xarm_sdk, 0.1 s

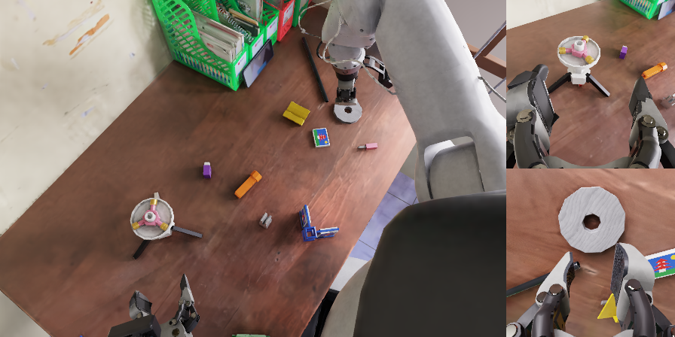R 155 -614 77, -26 -5 -96, -14 99 -1, 37. L 392 22 248, 58 -78 -25, -79 -61 10, 73. Camera 229 -14 903, 12 -34 -93, -94 -34 0
right.set_servo_cartesian([154.7, -614.4, 76.7, -179.5, -15.3, -172.0])
right.set_gripper_position(262)
left.set_servo_cartesian([392.2, 22.4, 247.9, 158.7, -74.6, -31.5])
left.set_gripper_position(515)

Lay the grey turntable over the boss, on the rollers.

right.set_servo_cartesian([151.4, -614.9, 65.3, -179.5, -15.3, -171.5])
right.set_gripper_position(561)
left.set_servo_cartesian([392.2, 22.4, 247.8, 158.8, -74.5, -31.6])
left.set_gripper_position(523)
